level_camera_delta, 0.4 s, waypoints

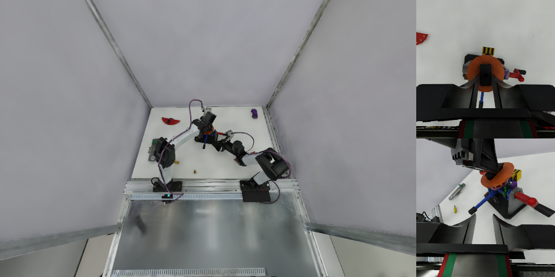R 37 848 433, -76 13 64, 62 44 64, 42. L -25 807 548, 5 71 71, 100 -2 -5, 29. Camera 970, -2 87 49, 100 2 0

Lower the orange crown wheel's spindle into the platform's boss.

R500500500500500500499 L500513500500500500471
